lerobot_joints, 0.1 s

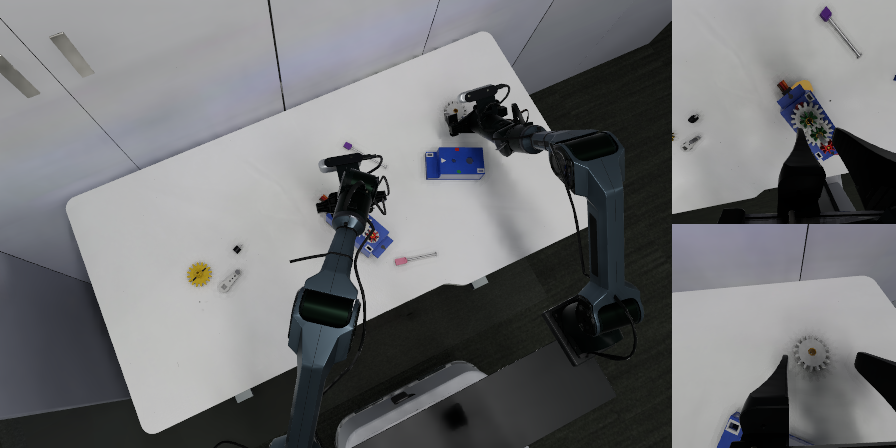R joints -10 144 -79 -13 -17 9, 539 -384 57, 69 -6 -73, -8 -100 1, 85. L joints -39 142 -115 7 59 -28, 414 0 138, 13 -3 -99, -23 -97 0, 38. Camera 132 192 1229, 23 -13 -96, -43 -90 2
{"right_j1.pos": -10.4, "right_j2.pos": 144.0, "right_j3.pos": -78.8, "right_j4.pos": -12.6, "right_j5.pos": -16.7, "right_j6.pos": 8.7, "right_grip.pos": 85, "left_j1.pos": -38.9, "left_j2.pos": 141.8, "left_j3.pos": -114.5, "left_j4.pos": 6.7, "left_j5.pos": 59.0, "left_j6.pos": -27.8, "left_grip.pos": 38}

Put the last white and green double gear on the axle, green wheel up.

{"right_j1.pos": -10.5, "right_j2.pos": 145.6, "right_j3.pos": -80.6, "right_j4.pos": -12.7, "right_j5.pos": -17.9, "right_j6.pos": 8.8, "right_grip.pos": 85, "left_j1.pos": -38.9, "left_j2.pos": 141.8, "left_j3.pos": -114.5, "left_j4.pos": 6.7, "left_j5.pos": 59.0, "left_j6.pos": -27.8, "left_grip.pos": 38}
